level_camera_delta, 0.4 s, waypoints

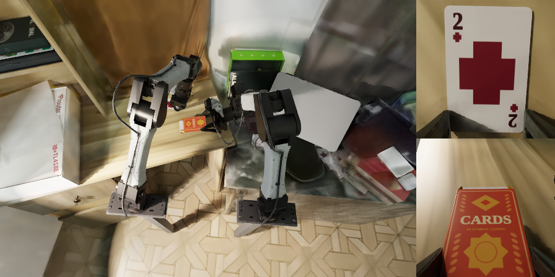R -12 801 486, -91 41 -10, -10 4 99, 62. L -122 834 600, -26 96 5, 23 2 97, 55. Camera 848, 1 89 46, 100 -1 0

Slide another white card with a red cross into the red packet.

R500500500500500500478 L499463496498515496496
